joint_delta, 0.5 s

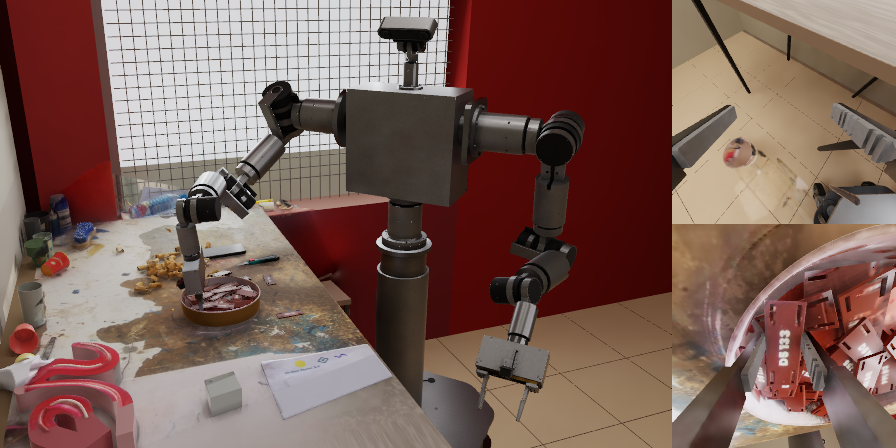R joints 147 -78 36 48 52 -92 -99, 459 -426 49, -12 2 -99, -81 -58 9, 28. L joints -79 -90 107 -99 21 42 -25, 503 427 21, 75 -1 -66, -1 -100 0, 78. Torso joints 56. Base. Camera 1695 661 874, -83 -44 -34, -47 88 0

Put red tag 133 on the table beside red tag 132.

R500514509553499467524489
